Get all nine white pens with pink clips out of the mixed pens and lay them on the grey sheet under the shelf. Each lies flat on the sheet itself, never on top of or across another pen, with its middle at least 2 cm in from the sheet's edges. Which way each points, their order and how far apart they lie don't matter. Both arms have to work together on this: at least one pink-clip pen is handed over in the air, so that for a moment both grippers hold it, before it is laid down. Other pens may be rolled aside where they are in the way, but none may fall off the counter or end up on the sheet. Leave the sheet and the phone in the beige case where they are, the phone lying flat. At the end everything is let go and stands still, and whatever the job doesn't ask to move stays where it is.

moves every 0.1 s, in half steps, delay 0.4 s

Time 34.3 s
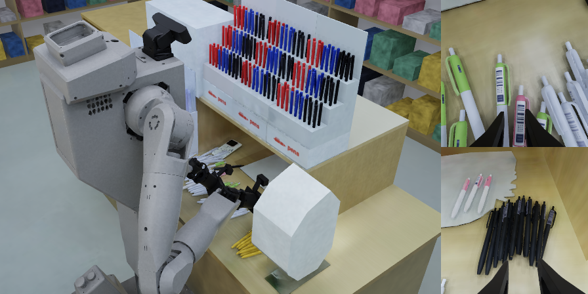C534 R545802598572550548555500417027e454768477 L506824633564575517525500403019e367782653

L490518493e491500486
L489520494e489500484
L486520492
L488520493499500504489
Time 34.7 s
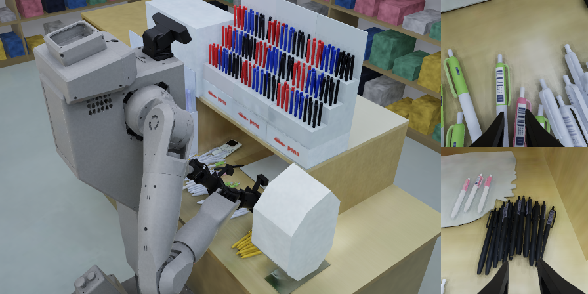C534 R545802598572550548555500417027e454768477 L507824633564575518526501403019e367782652

L489518494499500504489
L490516493498500503494
L489516492
L489506492
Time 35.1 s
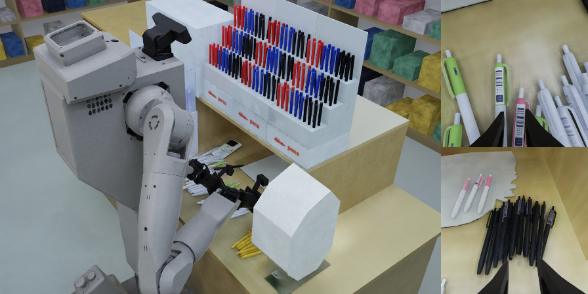C534 R545802598572550548555500417027e454768477 L507824633565574517526500403017e367782650

L492496491
L492480491
L495466496
L500452500
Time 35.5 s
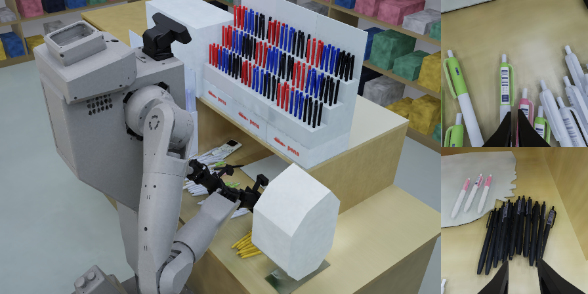C534 R545802598572550548555500417027e454768477 L507824633565574518527500404006e367782650

L505444506
L506460505e502504484
L506480502e501504486
L503492500
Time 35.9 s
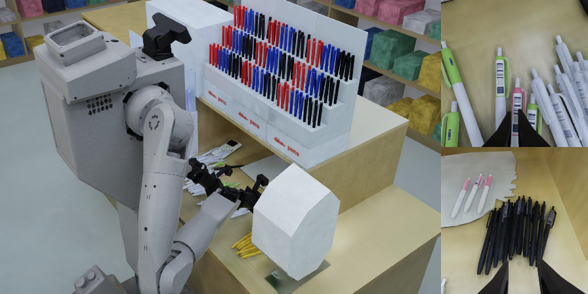C534 R545802598572550548555500417027e454768477 L505822631562577515525499403006e366782649

L503494500
L503492502
L504492505
L503494502
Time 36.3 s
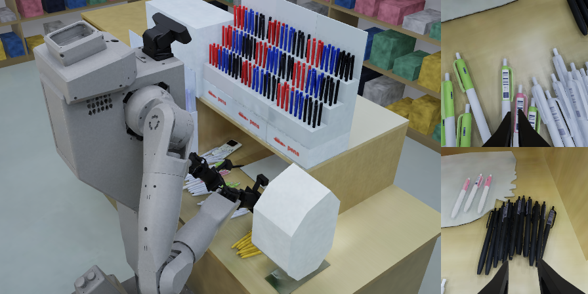C534 R545802598572550548555500417027e454768477 L505817631563576516525499403006e366783647

L503496502
L503496502
L502496501
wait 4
L506512499500508500508
L510524497500514500508
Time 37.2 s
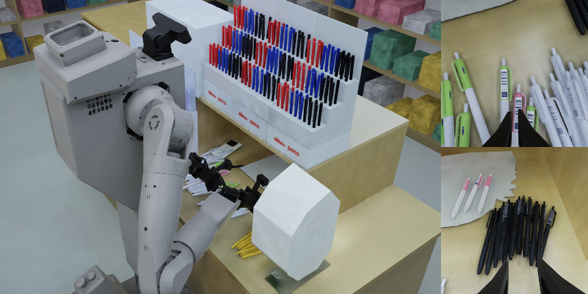C534 R545802598572550548555500417027e454768477 L505816631563576516525499403006e366782648

L509530504502512501506
L503532512503508502500
L500518503
L500510497
L498504499
hold
